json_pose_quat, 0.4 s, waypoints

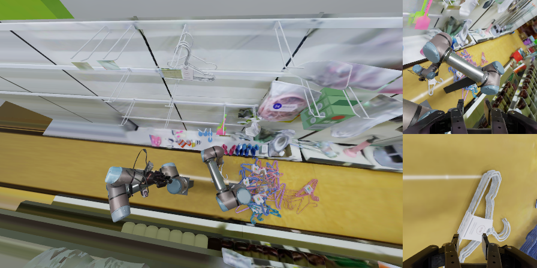R 249 -69 119, -32 -40 -86, -1 -91 42, 41. L 53 253 1131, 0 -70 -71, -51 -61 61, 36. Camera 81 2 1898, 37 10 -92, 11 -99 -6
{"right": {"position": [0.249, -0.069, 0.119], "rotation": [0.214, 0.963, -0.038, -0.158], "gripper": 0.041}, "left": {"position": [0.053, 0.253, 1.131], "rotation": [0.367, 0.891, -0.245, 0.102], "gripper": 0.036}}

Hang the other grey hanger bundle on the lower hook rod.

{"right": {"position": [0.174, -0.087, 0.068], "rotation": [0.028, 0.974, -0.192, -0.113]}, "left": {"position": [0.053, 0.252, 1.132], "gripper": 0.037}}
